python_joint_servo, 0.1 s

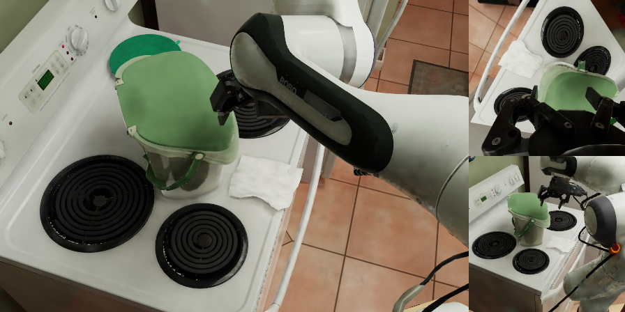R joints 5 -28 2 -132 15 114 1, 444 99 256, 13 24 -96, 0 97 25, 89. Camera -76 288 911, 56 -18 -81, -29 -96 2
arm.servo_j([0.081, -0.485, 0.029, -2.303, 0.262, 1.981, 0.022])
arm.gripper.move(0.089)

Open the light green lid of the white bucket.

arm.servo_j([0.112, -0.329, -0.082, -2.201, 0.425, 2.006, -0.142])
